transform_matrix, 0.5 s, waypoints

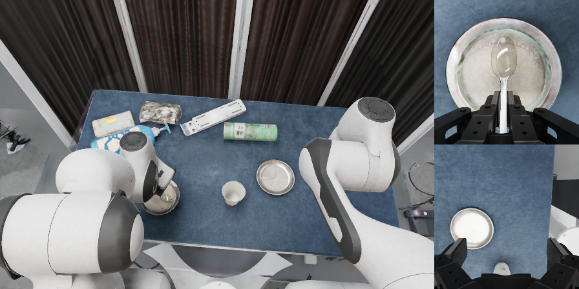R 329 -254 306, -1 1 -100, -100 2 1, 85. L 342 248 73, -3 -2 -100, -91 40 2, 7. Camera -46 34 1172, 46 1 -89, 6 -100 2
right matrix: -0.025 -1.000 -0.014 0.329 -1.000 0.025 0.007 -0.254 -0.007 0.014 -1.000 0.306; gripper: 0.085
left matrix: -0.404 -0.914 -0.032 0.342 -0.914 0.405 -0.016 0.248 0.028 0.023 -0.999 0.073; gripper: 0.007

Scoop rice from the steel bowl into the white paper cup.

left matrix: -0.401 -0.914 -0.061 0.344 -0.905 0.405 -0.127 0.251 0.141 0.005 -0.990 0.099; gripper: 0.000
